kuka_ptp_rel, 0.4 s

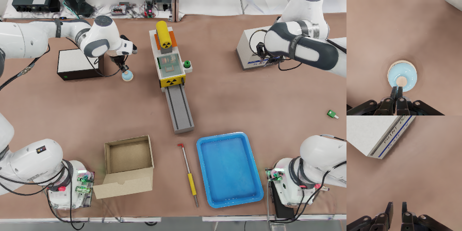R joints -32 -13 46 -134 10 125 47, 468 -392 254, 0 0 -100, -61 -79 0, 15. L joints 30 44 -56 -112 49 128 -5, 557 306 73, -1 1 -100, -73 -68 0, 0. Camera -86 18 1053, 35 1 -94, -1 -100 -1

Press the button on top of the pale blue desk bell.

R: GRIP(14.6)
L: PTP_REL {A1 -0.43, A2 0.48, A3 0.53, A4 0.15, A5 0.41, A6 0.37, A7 -0.25}
